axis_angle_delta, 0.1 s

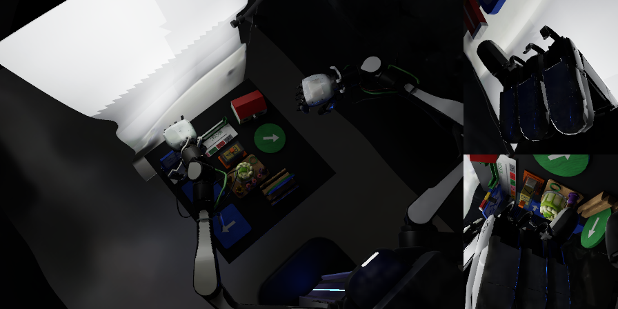R 408 -291 161, -42 44 -79, -72 -69 -1, 24, tips 40 97 67, 43 46 72, 23 74 5, 38 72 -9, 49 71 -26. L 595 70 149, -5 -61 -79, 100 -7 -1, 24, tips 34 -98 74, 34 -47 75, 17 -76 7, 31 -76 -4, 42 -79 -24. Camera 215 248 1392, 21 -19 -96, -68 -74 0

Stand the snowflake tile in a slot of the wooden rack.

right position: 0.0 0.0 0.0; rotation: -0.11 -0.89 0.45 0.1; gripper: 3.0; thumb: 0.0 0.0 0.0; index: 0.0 0.0 0.0
left position: 1.5 0.8 -0.3; rotation: 0.18 -0.96 0.22 0.5; gripper: 2.9; thumb: 0.0 0.0 0.0; index: 0.0 0.0 0.0; middle: 0.0 0.0 0.0; little: 0.0 0.0 0.0
